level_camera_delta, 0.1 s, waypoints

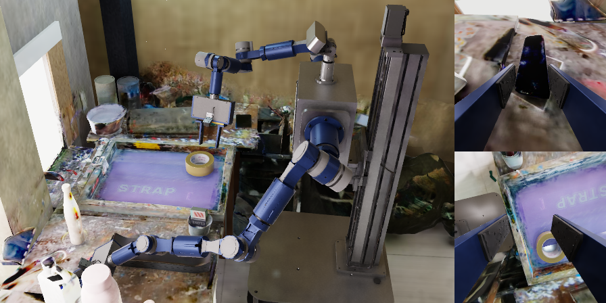R -69 1039 1577, -12 94 -32, -93 0 36, 59. L -486 1226 1064, -80 60 5, 7 1 100, 44. Camera 1367, 0 56 83, 100 0 0

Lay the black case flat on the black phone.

R500500499499499500501 L505487502501500500478
